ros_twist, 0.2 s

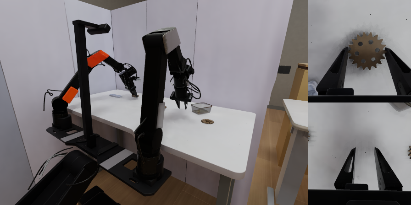R 342 -291 58, 46 9 -88, 17 -99 -1, 32. L 477 174 28, 43 -18 -88, -39 -92 0, 60. Camera -358 -608 306, 78 56 -28, 58 -81 0

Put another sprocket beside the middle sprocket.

right_twist: {linear: {x: -0.007, y: -0.288, z: 0.007}, angular: {x: -0.02, y: 0.12, z: -0.94}}
right_gripper: {position: 0.031}
left_twist: {linear: {x: -0.186, y: -0.244, z: 0.023}, angular: {x: 0.00, y: -0.01, z: -0.29}}
left_gripper: {position: 0.044}
